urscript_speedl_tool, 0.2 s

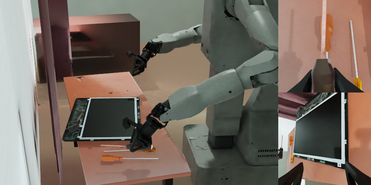R -29 707 1953, -54 54 -65, -4 75 65, 62. L -28 796 1275, -58 81 10, -2 -13 99, 30. Base. Camera 877, 0 39 92, 100 0 0

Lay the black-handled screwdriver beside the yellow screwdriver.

speedl(in_tool([-0.003, 0.019, -0.017, -0.05, -0.03, -0.06]), a=5) # right
rq_move(78) # right
speedl(in_tool([-0.012, -0.052, -0.002, 0.13, -0.01, 0.12]), a=5) # left
rq_move(255) # left
set_base([0.000, 0.000, 0.00])
